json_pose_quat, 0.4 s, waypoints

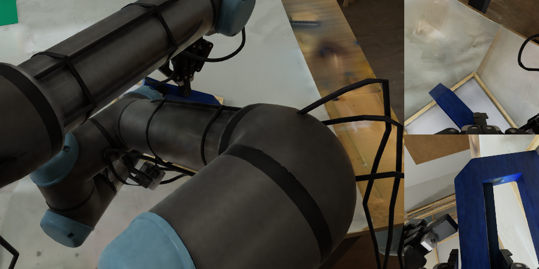R 556 15 135, 89 -45 -9, 7 33 -94, 49. L 556 -36 160, -36 -5 -93, -59 78 19, 0. Camera 5 -12 872, 53 -6 -84, -4 -100 5
{"right": {"position": [0.556, 0.015, 0.135], "rotation": [0.441, -0.280, 0.685, -0.509], "gripper": 0.049}, "left": {"position": [0.556, -0.036, 0.160], "rotation": [0.183, 0.326, -0.927, -0.037], "gripper": 0.000}}

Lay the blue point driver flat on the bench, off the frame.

{"right": {"position": [0.556, 0.014, 0.138], "rotation": [0.439, -0.277, 0.686, -0.510], "gripper": 0.015}, "left": {"position": [0.554, -0.035, 0.157], "rotation": [0.185, 0.326, -0.926, -0.040]}}
